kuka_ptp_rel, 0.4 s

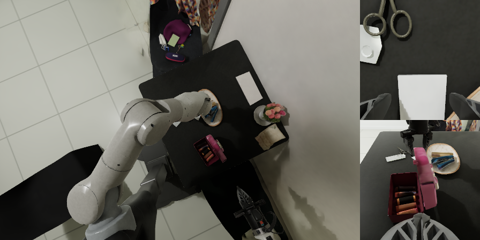R joints -52 -53 65 -80 14 16 84, 455 -98 206, 0 87 -50, 100 0 0, 0. L joints -20 -60 80 -72 93 -21 34, 446 336 33, 0 0 -100, 82 57 0, 58. Camera 316 275 940, 4 6 -100, 91 -42 1

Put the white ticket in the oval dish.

L: PTP_REL {A1 3.59, A2 -0.64, A3 -0.85, A4 2.49, A5 -0.53, A6 0.64, A7 -0.99}
L: GRIP(18.5)
